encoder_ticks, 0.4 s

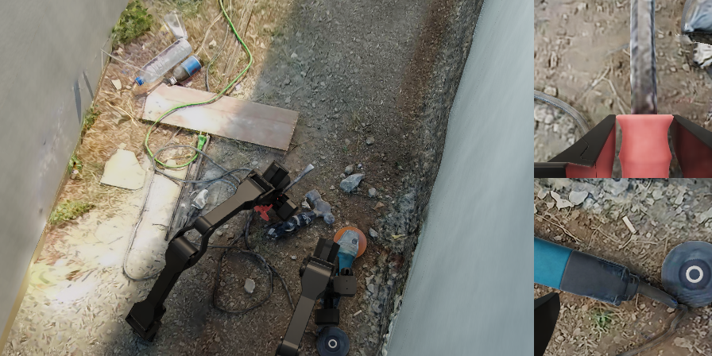R joints 2 85 79 -77 20 69, 274 -255 198, 13 -33 -93, -93 -38 1, 86. L joints -20 133 112 -42 0 2, 527 26 71, 43 -15 -89, -36 -93 -2, 27. Camera -123 -238 1764, 37 17 -91, 42 -91 0
2076,3011,2946,1167,2275,2836,86,1826,3558,3322,1569,2047,2072,27

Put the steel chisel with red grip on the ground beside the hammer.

2076,3011,2946,1167,2275,2836,86,1827,3672,3466,1446,2036,2036,0
